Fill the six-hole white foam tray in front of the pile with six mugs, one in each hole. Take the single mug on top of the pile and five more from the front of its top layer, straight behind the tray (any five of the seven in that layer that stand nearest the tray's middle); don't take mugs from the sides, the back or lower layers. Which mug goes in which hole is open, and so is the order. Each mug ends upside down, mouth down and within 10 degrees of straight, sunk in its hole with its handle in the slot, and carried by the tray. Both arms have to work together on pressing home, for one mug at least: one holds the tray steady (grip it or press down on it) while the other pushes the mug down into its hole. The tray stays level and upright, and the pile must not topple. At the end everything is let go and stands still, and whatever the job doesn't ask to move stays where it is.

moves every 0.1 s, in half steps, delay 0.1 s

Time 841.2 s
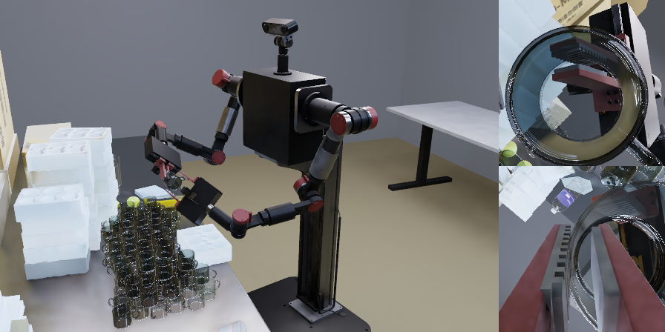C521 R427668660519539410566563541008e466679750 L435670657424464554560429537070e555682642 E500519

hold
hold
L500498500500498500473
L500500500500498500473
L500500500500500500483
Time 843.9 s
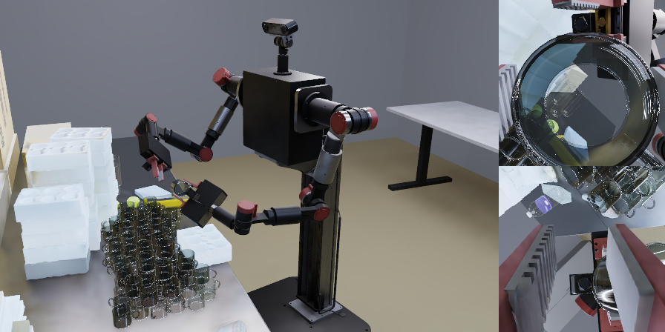C521 R421669660522551417543572555022e452675749 L441674651428484567559435548054e559684630 E500519

R486516488507486522500 L517520490476510493490
R487518487509486523500 L516522491476508493490
R487516487509486523500 L514524490475508495490
R489516488509486523500 L514522493475510495490
R489518488509486523500 L514524493474510492490
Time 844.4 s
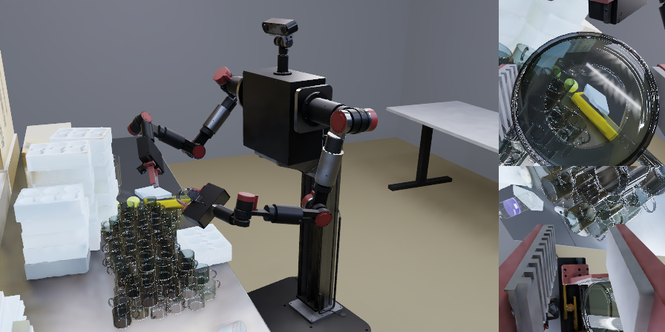C521 R418674656521562424518574565022e445671747 L445679649434505575561444557054e559684619 E500519

R489518488510486521500 L512524493476510493490
R491518489510488521500 L512524493475510495490
R489518488507488522500 L512524496475510495490
R492518487507486522500 L512524496475510495490
R492518487509486523500 L512526496476510493490
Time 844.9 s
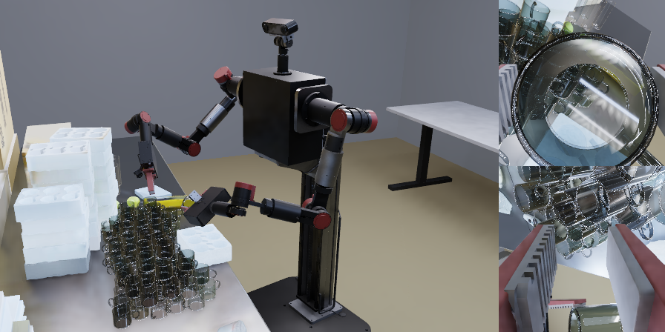C521 R415679653517572432494569572022e440667745 L449686648442527577563455563054e557682611 E500519

R492520487509486523500 L509526497476510493490
R492520487509486523500 L509524497475510495490
R492518487509486523500 L509524497475510495490
R494518487507486522500 L510526499476510493490
R494518487508486520500 L510526499476510493490
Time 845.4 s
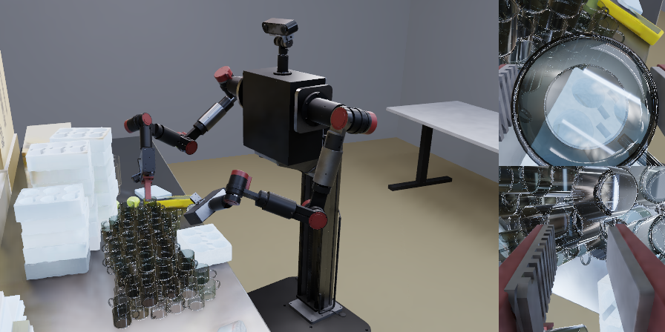C521 R412685650508580440469559575022e437664743 L452694647452548573567466566054e553679605 E500519

R494518487510486521500 L508526498475510495490
R494518487509486523500 L508524498474510495490
R494520487509486523500 L507524500476510493490
R494520487509486523500 L507526500473510494490
R494518487507486522500 L507526500474510495490
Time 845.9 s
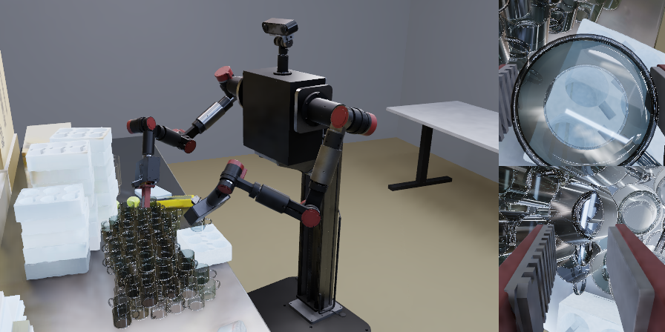C521 R410690647498586448448543574022e436662741 L454701647462567564572478566054e548676601 E500519

R493518486507486522500e513498485 L507526500476510493490
R494520487509486523500e517498482 L507524500476510493490
R496520488508488520500 L506524502476510496490
R497510493504492512500 L503514502485506497490
R497508493504492512500 L504512501488504497490
